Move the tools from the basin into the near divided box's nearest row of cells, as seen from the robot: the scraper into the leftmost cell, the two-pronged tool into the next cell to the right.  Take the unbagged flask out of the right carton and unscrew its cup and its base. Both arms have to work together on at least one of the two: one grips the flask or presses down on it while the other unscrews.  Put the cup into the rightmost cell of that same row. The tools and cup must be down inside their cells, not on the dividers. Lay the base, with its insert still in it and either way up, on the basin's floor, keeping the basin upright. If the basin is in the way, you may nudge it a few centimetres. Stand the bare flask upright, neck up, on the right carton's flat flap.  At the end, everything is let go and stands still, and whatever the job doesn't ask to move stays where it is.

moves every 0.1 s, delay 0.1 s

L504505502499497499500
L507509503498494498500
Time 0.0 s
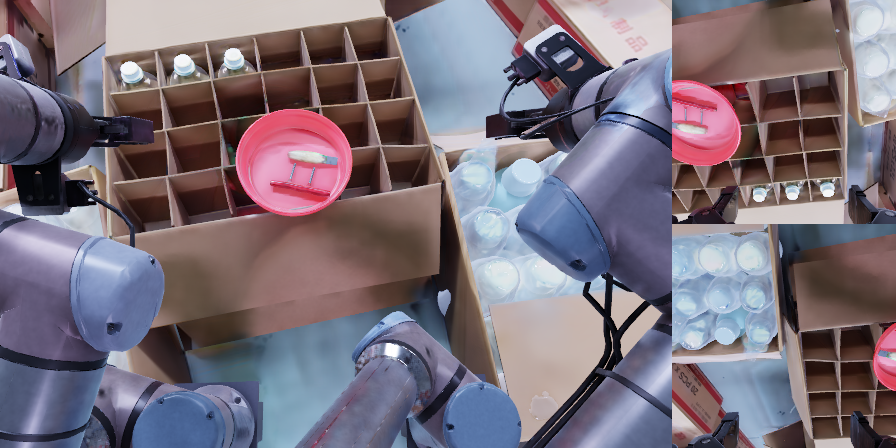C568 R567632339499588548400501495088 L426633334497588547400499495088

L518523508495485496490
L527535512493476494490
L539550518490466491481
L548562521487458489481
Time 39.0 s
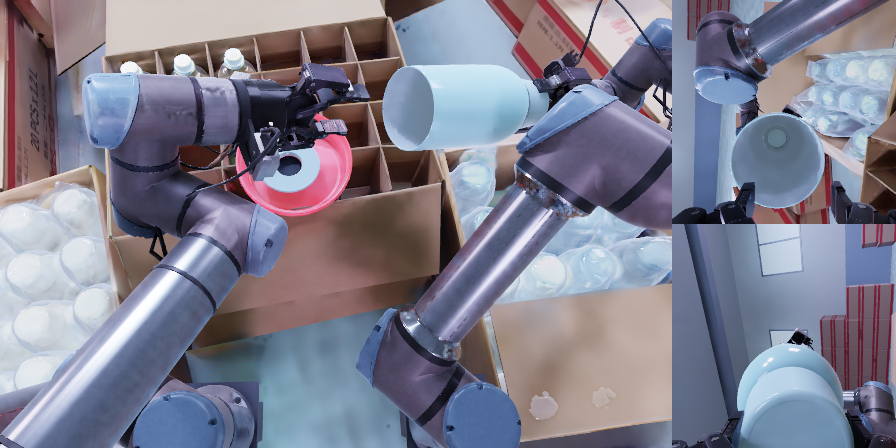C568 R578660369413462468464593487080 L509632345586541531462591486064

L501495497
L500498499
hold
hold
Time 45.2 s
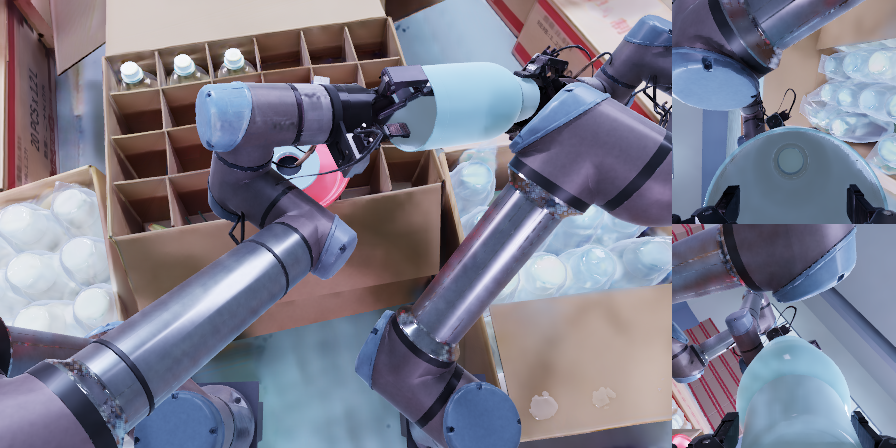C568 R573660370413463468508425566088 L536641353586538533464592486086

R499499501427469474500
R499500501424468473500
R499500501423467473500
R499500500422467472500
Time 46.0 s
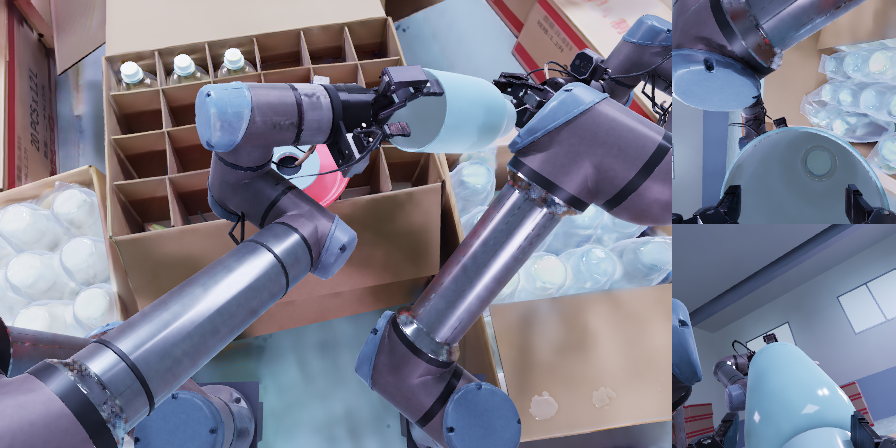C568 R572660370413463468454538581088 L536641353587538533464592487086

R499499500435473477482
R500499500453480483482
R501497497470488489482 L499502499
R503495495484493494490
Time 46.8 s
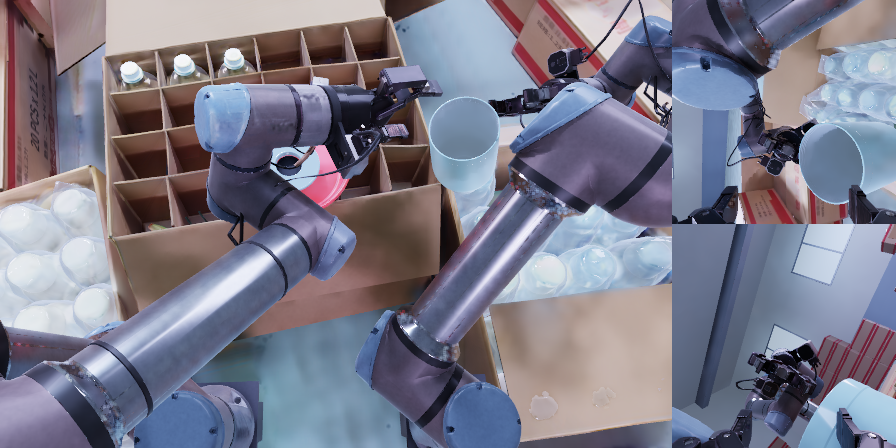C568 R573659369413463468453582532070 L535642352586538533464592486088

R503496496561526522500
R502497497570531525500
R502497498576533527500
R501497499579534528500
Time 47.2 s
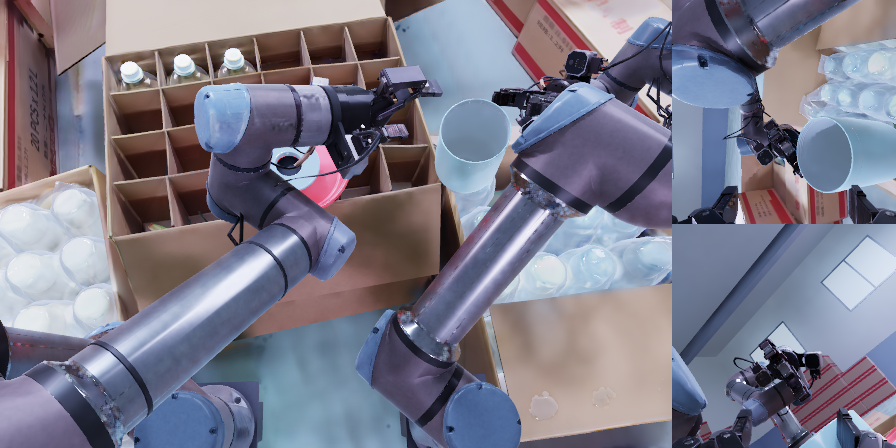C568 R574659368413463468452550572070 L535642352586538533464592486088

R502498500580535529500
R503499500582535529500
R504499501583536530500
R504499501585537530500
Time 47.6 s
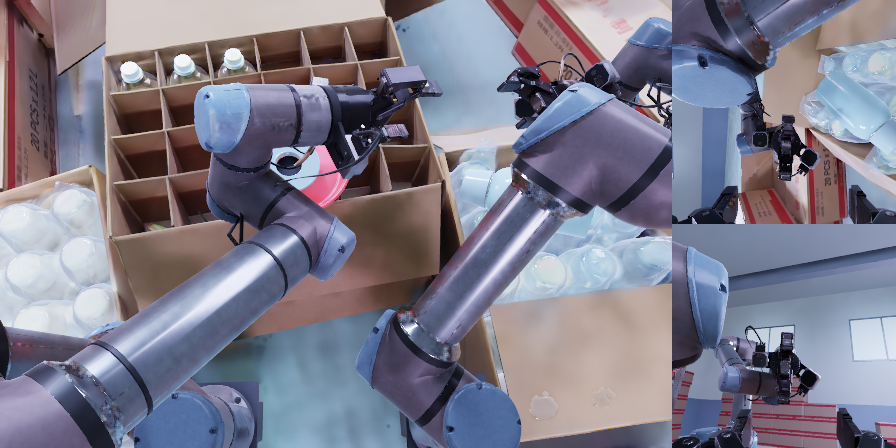C568 R574659368413463468470488595070 L535642352586538533464592486088

R504500501583536530500
R504500501582535529500
R505500501565528523500
R506501501547521517500
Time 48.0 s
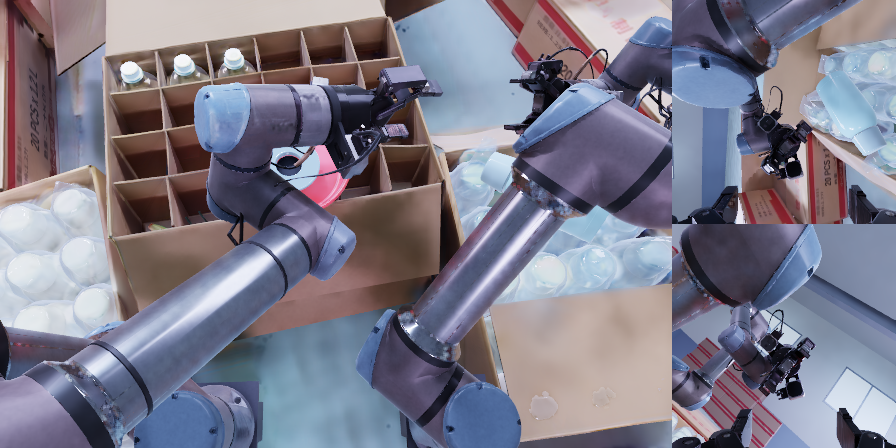C568 R575659368413463468503431573070 L535641353586538533464592486088

R505501501530513511500
R504500501516507506500
R503500501508504503500
R502499500504502502500
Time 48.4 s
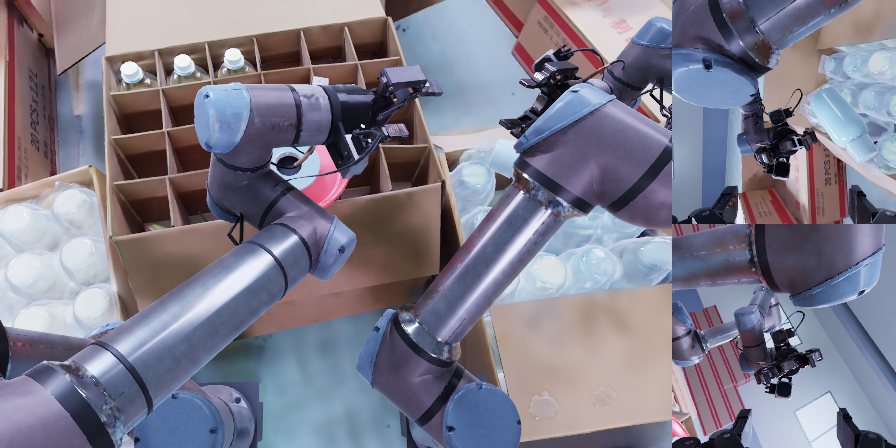C568 R576659369413463468520414546070 L535641353586538533464592486088

hold
hold
hold
hold
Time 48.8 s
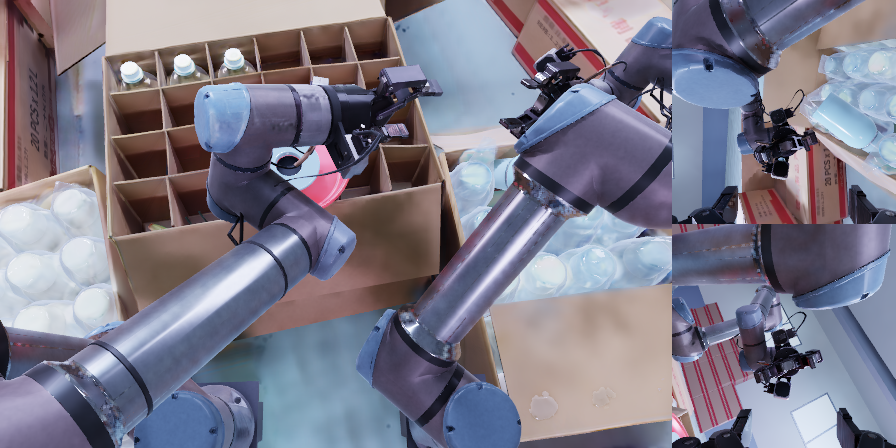C568 R576659369413463468521413544070 L535641353586538533464592486088

hold
hold
hold
hold
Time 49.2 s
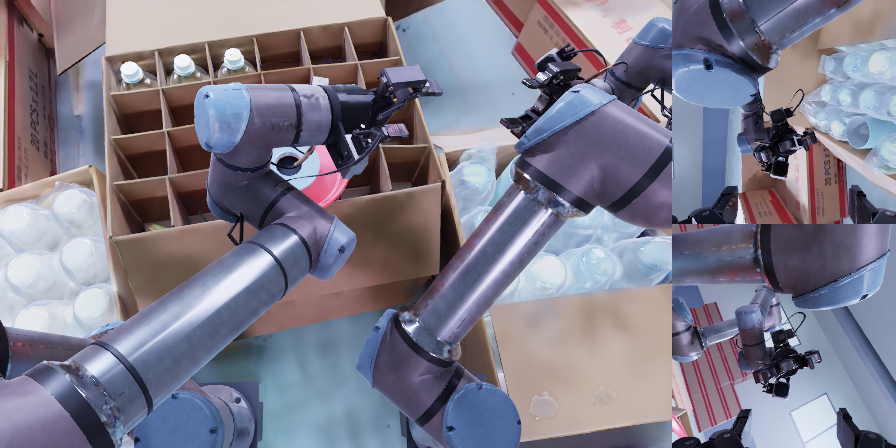C568 R576659369413462468522413544070 L535641353586538533464592486088

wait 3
R502504501501500496500
R505508502502500493500
R513520505505501484500
R521529507507501475500
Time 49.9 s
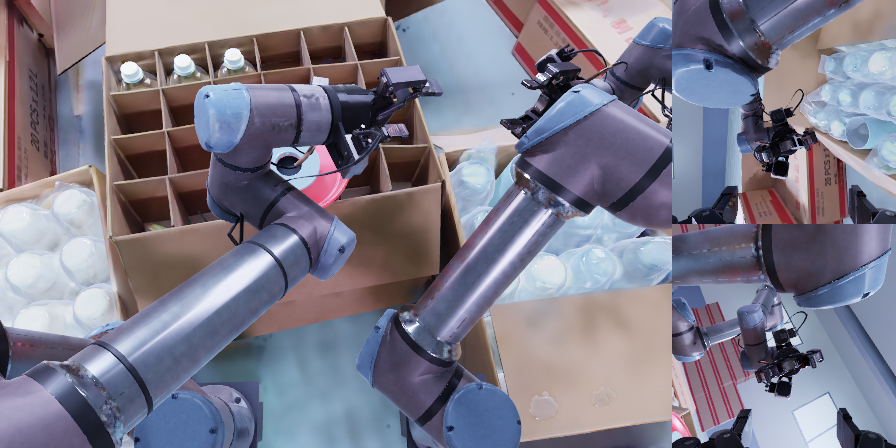C568 R577660369412464468520412544070 L535641353586538533464592486088

R530541510511502465500
R537551513513502457500
R543557515515502451500
R547561516516502448500
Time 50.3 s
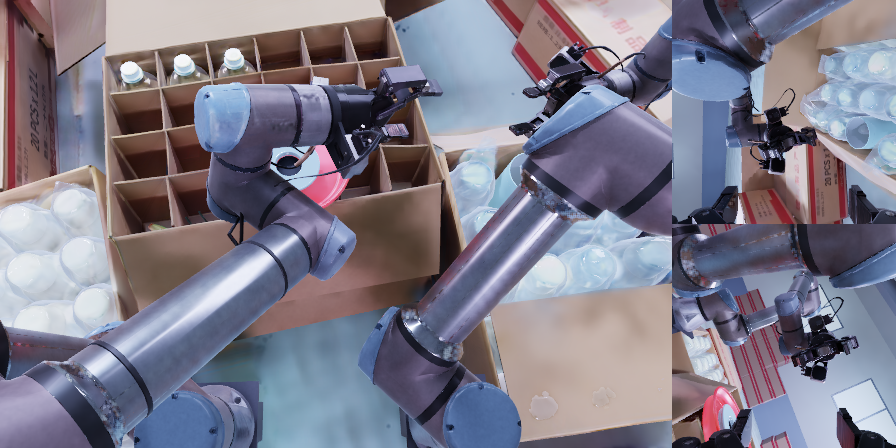C568 R582670370406490467497407536070 L535641353586538533464592486088

R549562517516502446500
R551563518516503446500
R551563518516503446496
R552563518516503445500
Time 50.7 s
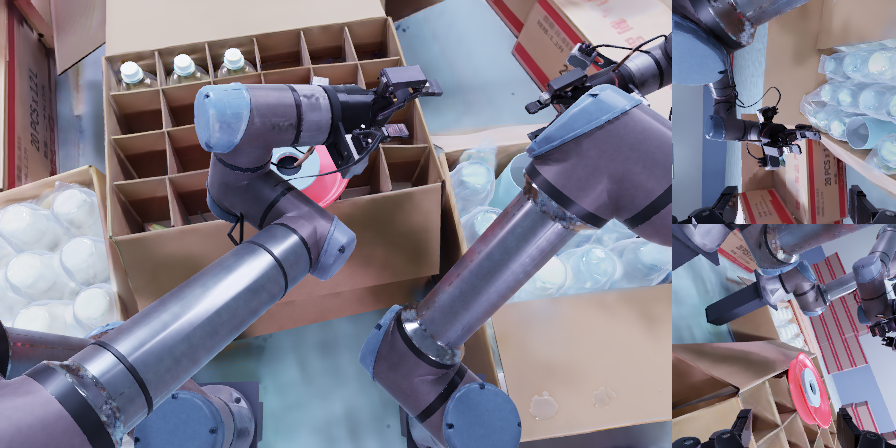C568 R593685374412536470457413524070 L535641353586538533464592486088

R552562518517503445495
R552562518517503446490
R550562518516502448500
R548562518516502450500
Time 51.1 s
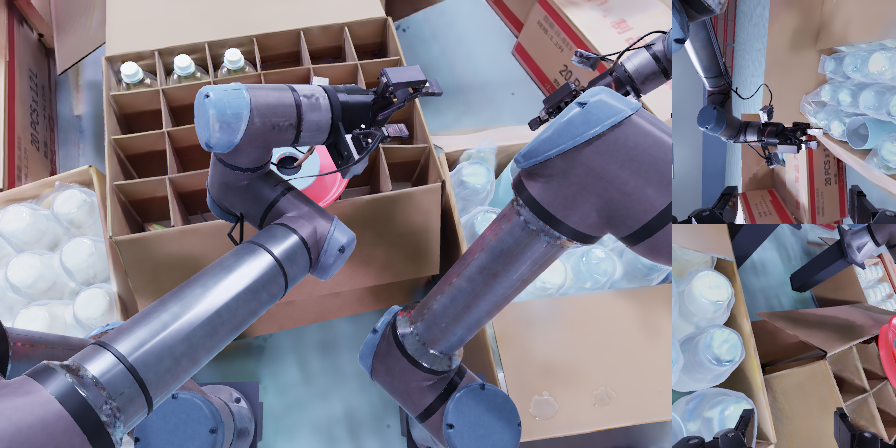C568 R606701378436574479423438515066 L535641353586538533464592486088

R545563518514502453500
R543564517514502456500
R538560515512502461500
R534556514511502465500
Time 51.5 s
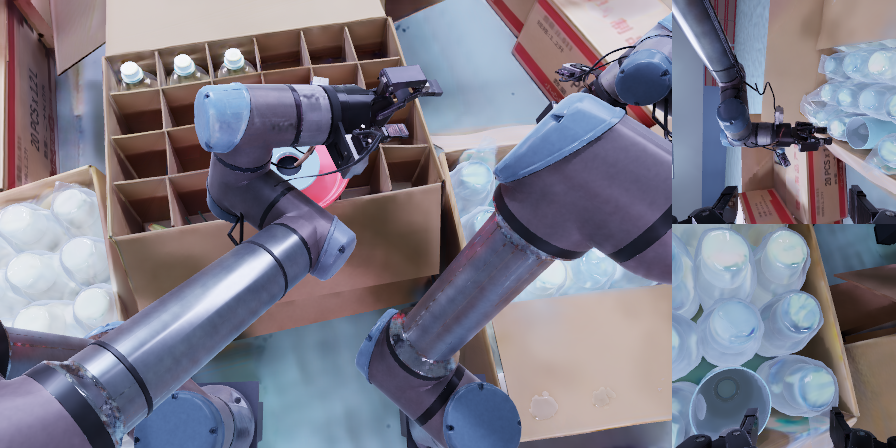C568 R617717382470595490405471510060 L535641353586538533464592486088

R526544511509501473500
R520534508507501479500
R512523505504501486500
R507514503502500492500
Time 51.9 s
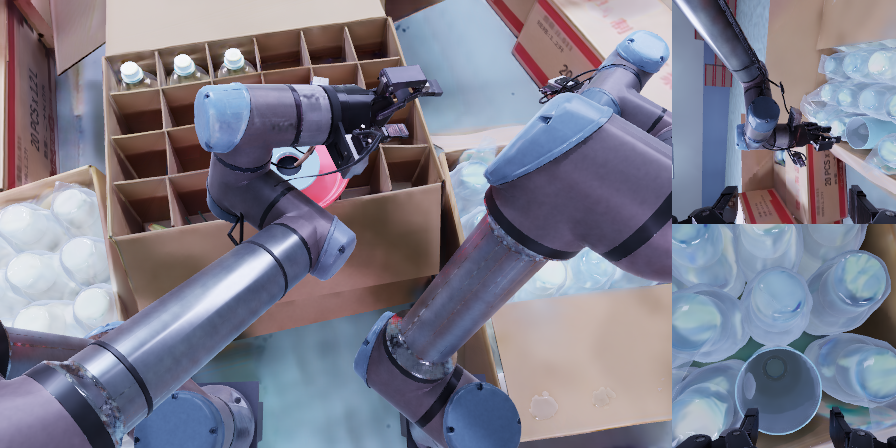C568 R624728385495600499401495510060 L535641353586538533464592486088

R503508502501500496500
R501504501
R500503501
R499502500
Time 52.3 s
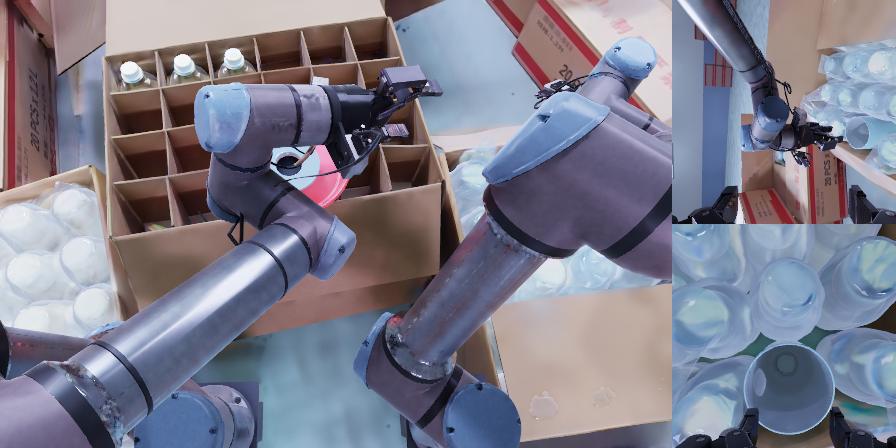C568 R625731386500600500401500511060 L535641353586538533464592486088

hold
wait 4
R500505500
R500510500
R501525499
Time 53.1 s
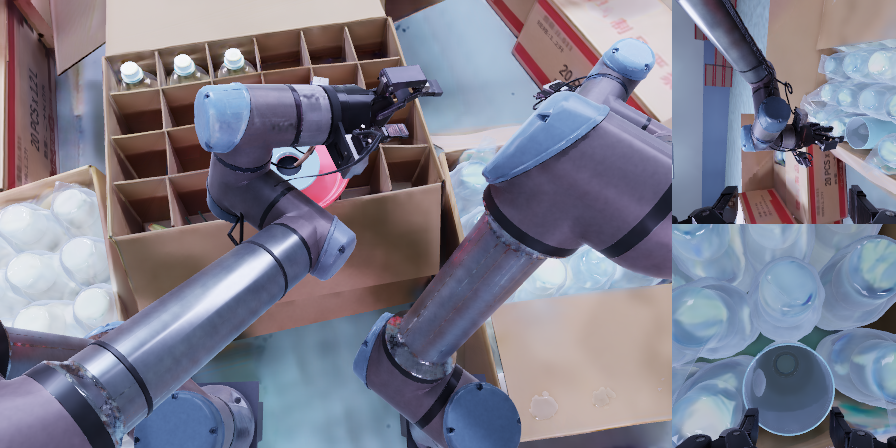C568 R625732386500600500401500510060 L535641353586538533464592486088

R501537498
R501548498
R502555497
R502553497
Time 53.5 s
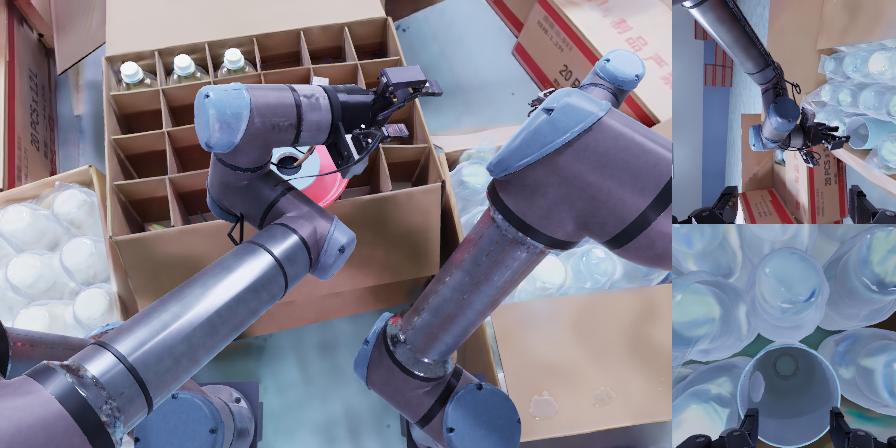C568 R625739386500600500401500510060 L535641353586538533464592486088

R502550498
R501545498
R501541499
R501537499
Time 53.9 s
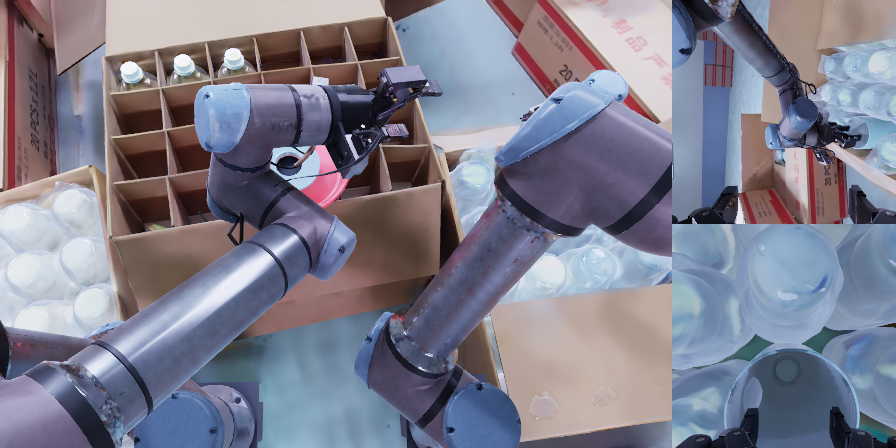C568 R625752385500600500401500510060 L535641353586538533464592486088

R501534499
R501528499
R501522500
R501514500500500500528
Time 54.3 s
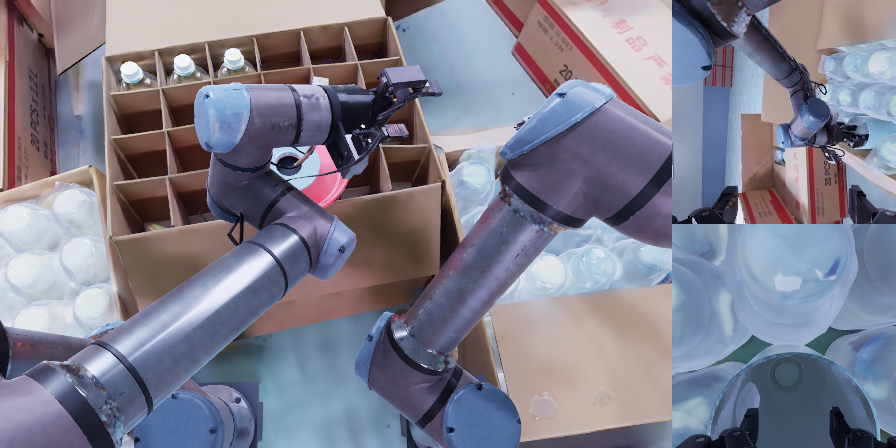C568 R625760385500600500401500510060 L535641353586538533464592486088

R501508500500500500528
R501504500500500500528
R502501500500500500528
R502500500500500500515
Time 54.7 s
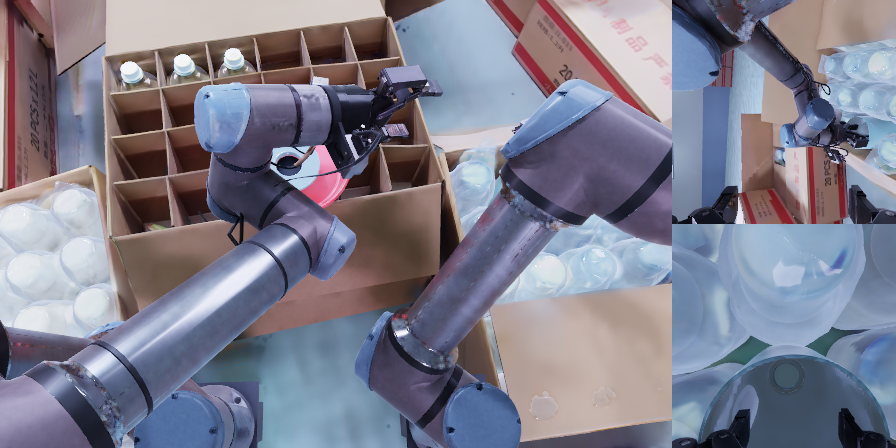C568 R625763385500600500401500510079 L535641353586538533464592486088

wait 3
R501496500
R501494500
R500487500
R500481500
R501479501
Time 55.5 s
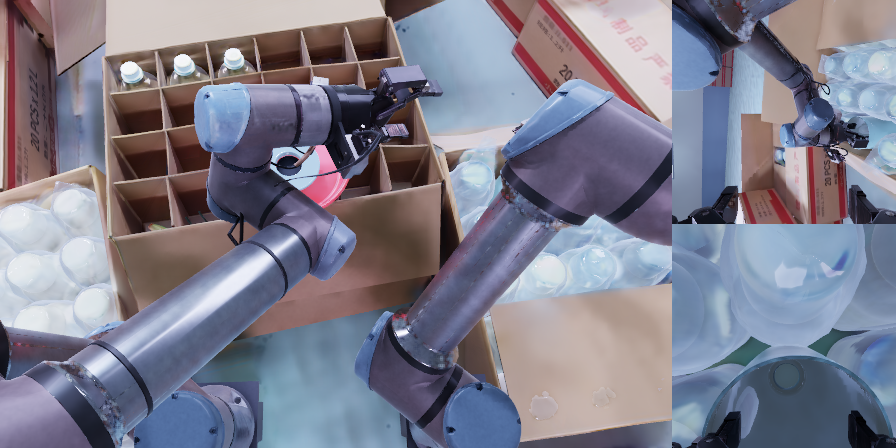C568 R625762385499600500401499510085 L535641353586538533464592486088

R501480501
R501485501
R501489501
R501492501
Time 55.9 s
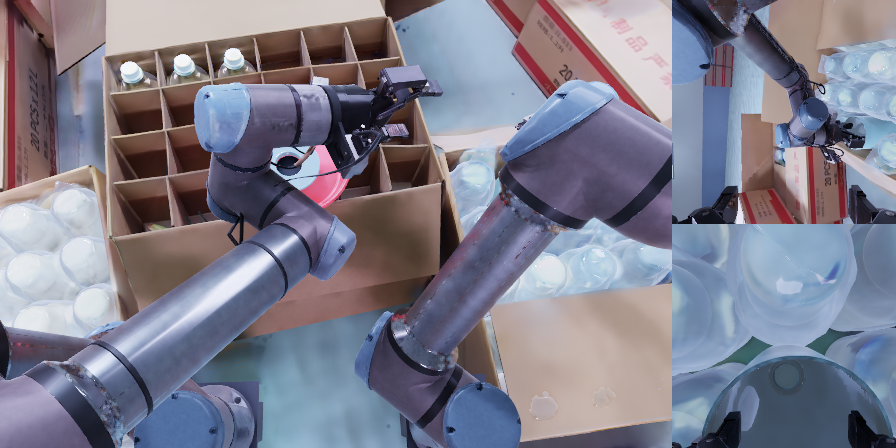C568 R625758385499600500401499510085 L535641353586538533464592486088

R501495501
R501496501
R500498501
hold
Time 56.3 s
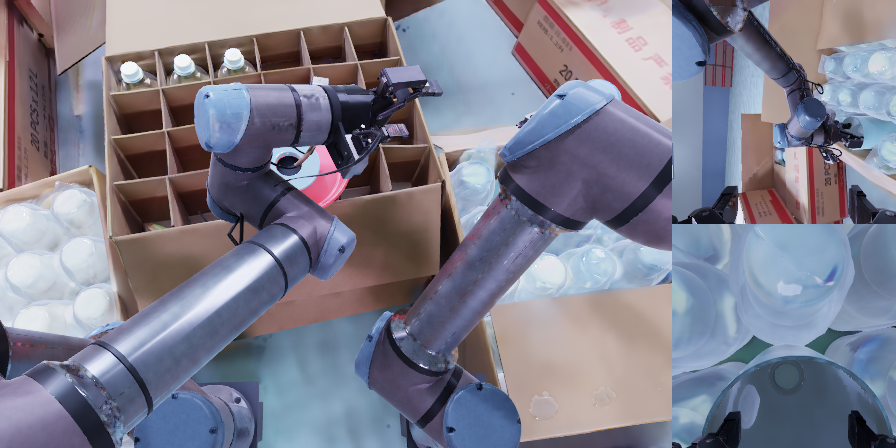C568 R625757385500600500401500510085 L535641353586538533464592486088

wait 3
R499498500
R499496500
R497488500
R495481500
R493468500
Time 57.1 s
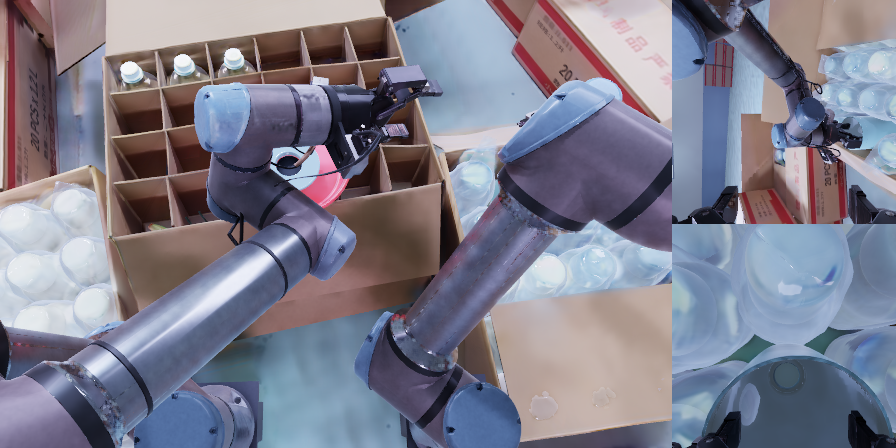C568 R626755385500600500401500510085 L535641353586538533464592486088

R492458500
R492446500
R493436500
R495429500
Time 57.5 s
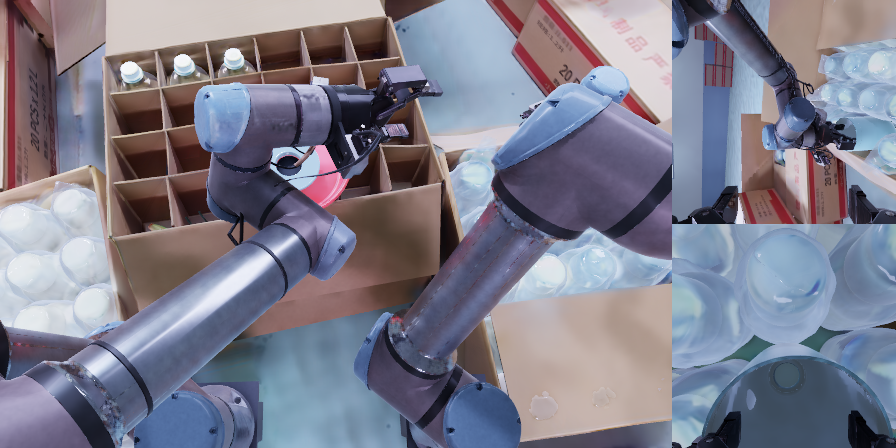C568 R624746385500600500401500510085 L535641353586538533464592486088

R496424500
R496420499
R497418499
R497416499
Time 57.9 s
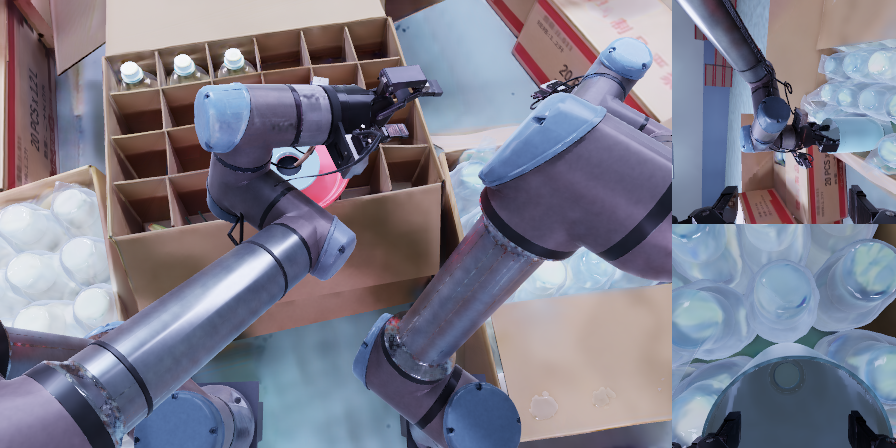C568 R623728385500600500401500510085 L535641353586538533464592486088

R497415499
R497413499
R498412499
R496412498500500503500
